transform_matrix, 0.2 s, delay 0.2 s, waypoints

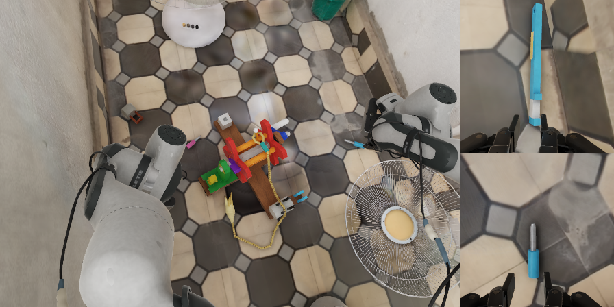R 529 -520 65, 0 0 -100, 86 -51 0, 38. L 478 292 70, -23 42 -88, 18 90 39, 27. Camera 308 115 1003, 27 -14 -95, -21 -97 8
right matrix: 0.511 0.860 -0.002 0.529 0.860 -0.511 0.002 -0.520 0.000 -0.003 -1.000 0.065; gripper: 0.038
left matrix: -0.957 0.179 -0.228 0.478 0.069 0.904 0.421 0.292 0.282 0.388 -0.878 0.070; gripper: 0.027

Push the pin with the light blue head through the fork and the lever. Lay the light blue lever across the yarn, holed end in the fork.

right matrix: 0.512 0.859 -0.002 0.532 0.859 -0.512 -0.004 -0.522 -0.004 0.001 -1.000 0.018; gripper: 0.039
left matrix: -0.958 0.178 -0.224 0.440 0.070 0.905 0.420 0.318 0.277 0.387 -0.880 0.034
